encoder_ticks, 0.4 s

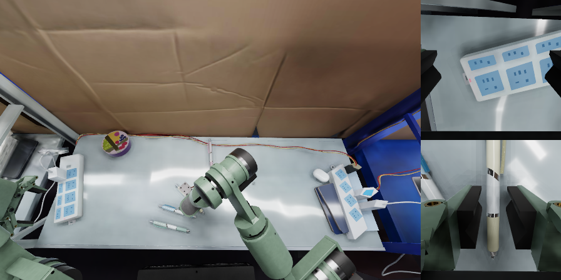R joints 145 -109 -98 -71 9 111 -6, 435 3 25, 12 14 -98, 70 -71 -2, 20. L joints 33 107 -121 -102 42 142 -63, 414 452 87, 1 0 -100, 100 1 1, 75. Camera 332 -40 654, 47 -3 -88, -2 -100 2
3697,809,928,1237,2146,3316,1983,20,2428,3271,670,889,2527,3663,1334,75

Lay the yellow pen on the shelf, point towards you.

3707,835,882,1240,2201,3307,2019,22,2428,3271,670,889,2527,3663,1334,75
